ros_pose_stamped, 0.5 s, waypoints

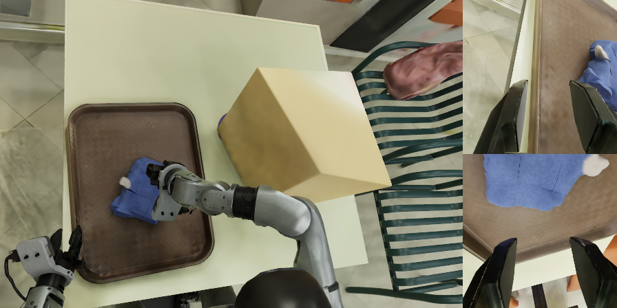R 330 82 106, 43 16 -89, 9 97 21, 41. L 204 260 65, 85 -18 -50, 10 -87 48, 34. Camera 136 212 870, 28 -36 -89, -6 -93 35
right_pose: {position: {x: 0.3303, y: 0.0819, z: 0.1058}, orientation: {x: 0.065, y: 0.970, z: 0.095, w: 0.214}}
right_gripper: {position: 0.0414}
left_pose: {position: {x: 0.2038, y: 0.2596, z: 0.0648}, orientation: {x: 0.850, y: 0.162, z: 0.463, w: 0.194}}
left_gripper: {position: 0.0345}

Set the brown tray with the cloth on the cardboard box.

right_pose: {position: {x: 0.3359, y: -0.0196, z: 0.0758}, orientation: {x: 0.018, y: 0.951, z: 0.159, w: 0.265}}
right_gripper: {position: 0.0424}
left_pose: {position: {x: 0.2036, y: 0.2598, z: 0.0646}, orientation: {x: 0.850, y: 0.162, z: 0.463, w: 0.194}}
left_gripper: {position: 0.0338}
